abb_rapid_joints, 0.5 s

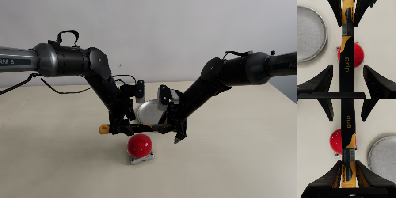R joints 18 98 -58 42 48 -89, 271 -54 126, 1 56 -83, 100 -5 -1, 25. L joints -32 104 -74 -22 60 70, 274 46 139, -4 -32 -95, -100 4 3, 57. Camera -13 -13 477, 77 0 -64, -2 -100 -3
T_ROB_R: MoveAbsJ [17.9,97.6,-58.1,42.3,48.1,-89.4], vmax, fine, tool0;
T_ROB_R: g_MoveTo 25.0;
T_ROB_L: MoveAbsJ [-32.3,103.9,-73.8,-21.7,59.5,70.2], vmax, fine, tool0;
T_ROB_L: g_MoveTo 57.0;

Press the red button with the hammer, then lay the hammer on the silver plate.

T_ROB_R: MoveAbsJ [24.1,97.5,-56.0,44.2,40.8,-83.1], vmax, fine, tool0;
T_ROB_R: g_MoveTo 0.0;
T_ROB_L: MoveAbsJ [-28.5,95.5,-75.7,-19.7,66.4,65.9], vmax, fine, tool0;
T_ROB_L: g_MoveTo 71.6;
